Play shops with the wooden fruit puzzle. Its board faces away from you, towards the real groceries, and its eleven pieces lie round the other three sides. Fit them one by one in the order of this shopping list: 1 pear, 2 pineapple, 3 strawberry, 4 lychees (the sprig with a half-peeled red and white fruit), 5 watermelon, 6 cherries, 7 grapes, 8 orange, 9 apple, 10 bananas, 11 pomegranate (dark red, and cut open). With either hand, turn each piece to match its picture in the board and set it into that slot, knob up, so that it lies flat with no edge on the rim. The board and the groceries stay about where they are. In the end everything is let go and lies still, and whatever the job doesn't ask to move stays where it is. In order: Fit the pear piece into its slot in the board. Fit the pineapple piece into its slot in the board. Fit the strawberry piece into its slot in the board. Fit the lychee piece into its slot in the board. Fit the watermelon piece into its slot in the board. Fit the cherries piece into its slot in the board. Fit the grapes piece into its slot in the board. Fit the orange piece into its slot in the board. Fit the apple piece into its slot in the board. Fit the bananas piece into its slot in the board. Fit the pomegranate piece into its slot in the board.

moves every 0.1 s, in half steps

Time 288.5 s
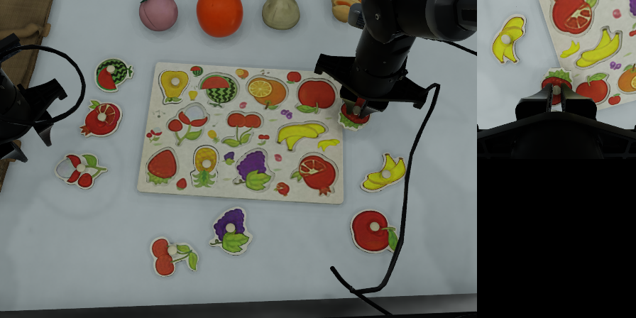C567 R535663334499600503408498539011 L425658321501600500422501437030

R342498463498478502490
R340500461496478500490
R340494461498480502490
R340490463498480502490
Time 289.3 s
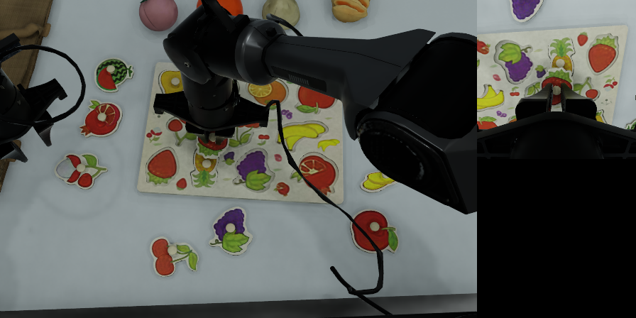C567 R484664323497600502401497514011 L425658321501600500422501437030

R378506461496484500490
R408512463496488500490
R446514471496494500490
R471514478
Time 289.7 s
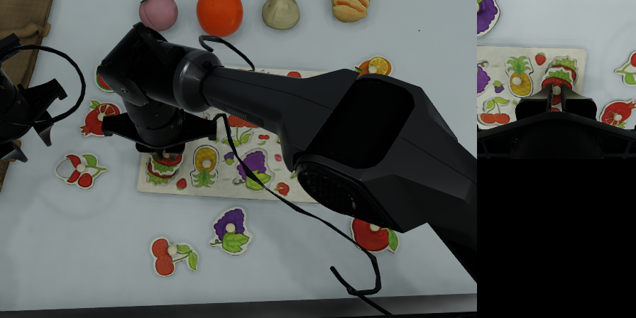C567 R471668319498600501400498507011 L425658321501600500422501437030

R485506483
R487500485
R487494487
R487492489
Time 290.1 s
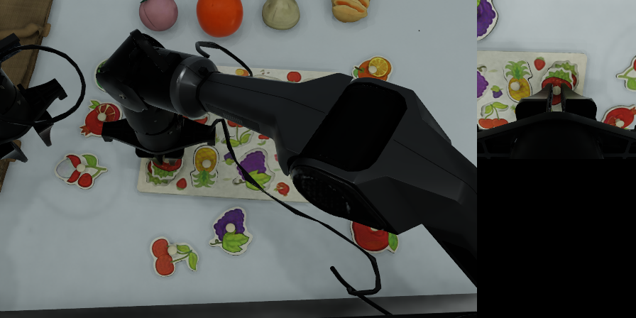C567 R471669318499600501400499508011 L425658321501600500422501437030

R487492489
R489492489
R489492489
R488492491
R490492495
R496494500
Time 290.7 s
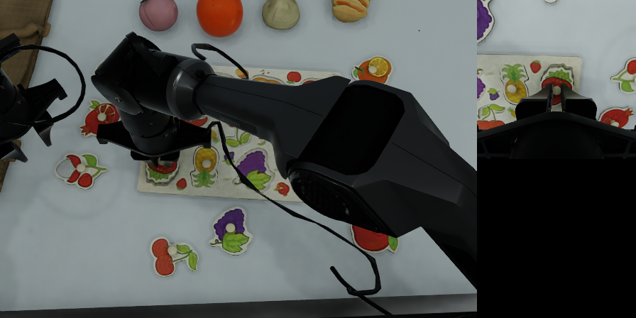C567 R469669317498600501400497507011 L425658321501600500422501437030

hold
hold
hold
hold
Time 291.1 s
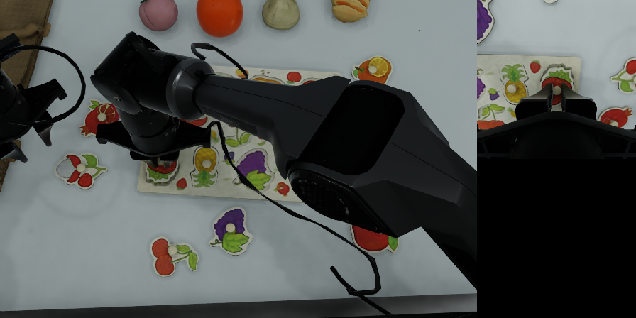C567 R469669317498600501400498507011 L425658321501600500422501437030

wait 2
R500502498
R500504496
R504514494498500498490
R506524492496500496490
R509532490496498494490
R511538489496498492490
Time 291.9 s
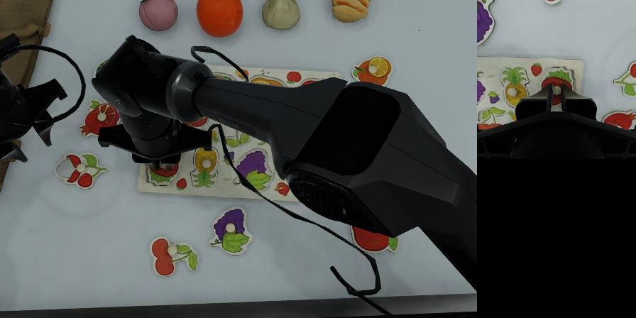C567 R470670316499600500400499507011 L425658321501600500422501437030

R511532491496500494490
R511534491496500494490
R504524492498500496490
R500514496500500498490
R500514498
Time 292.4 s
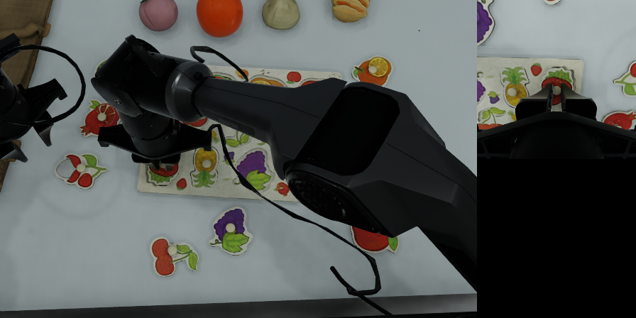C567 R469670317499600499400499508011 L425658321501600500422501437030

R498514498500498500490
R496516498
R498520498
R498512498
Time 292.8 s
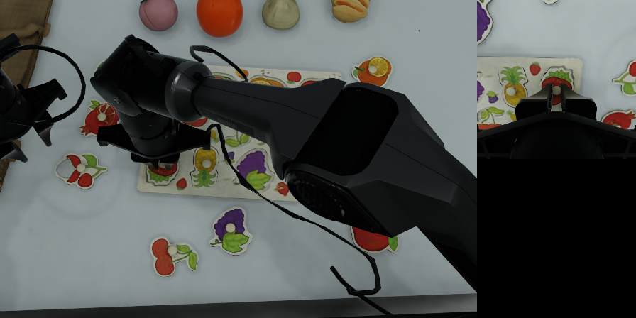C567 R469670317499600500400499508011 L425658321501600500422501437030

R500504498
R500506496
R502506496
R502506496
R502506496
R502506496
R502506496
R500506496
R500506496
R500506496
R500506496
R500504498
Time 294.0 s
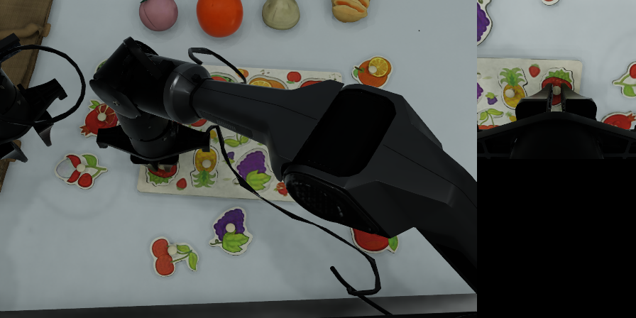C567 R469671316499600499400499508011 L425658321501600500422501437030

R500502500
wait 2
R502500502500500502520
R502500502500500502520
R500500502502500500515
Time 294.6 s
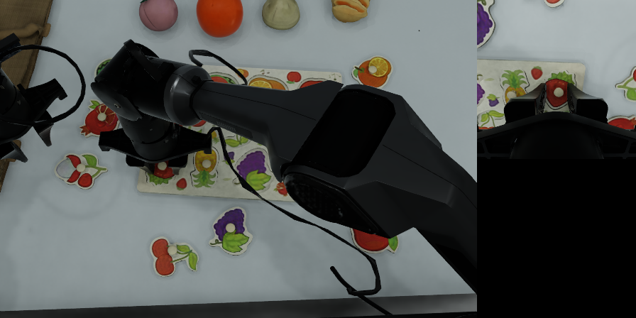C567 R470672316500600499400500507029 L425658321501600500422501437030

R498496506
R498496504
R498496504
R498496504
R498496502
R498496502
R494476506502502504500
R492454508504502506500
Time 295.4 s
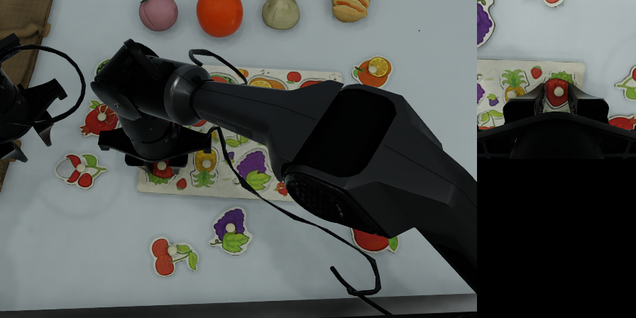C567 R469670316499600499400499507030 L425658321501600500422501437030

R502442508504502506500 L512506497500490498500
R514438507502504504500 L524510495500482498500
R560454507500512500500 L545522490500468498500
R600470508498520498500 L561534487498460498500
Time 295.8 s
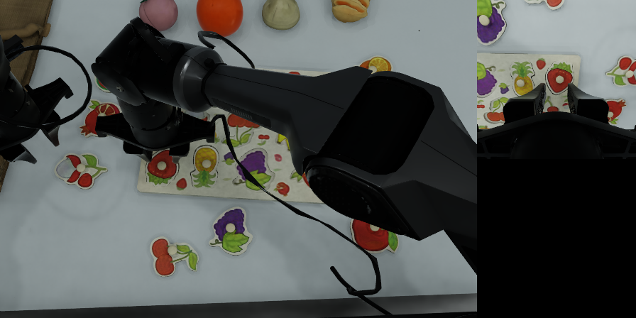C567 R473661316497600501400497509030 L429659320501600501429502429030

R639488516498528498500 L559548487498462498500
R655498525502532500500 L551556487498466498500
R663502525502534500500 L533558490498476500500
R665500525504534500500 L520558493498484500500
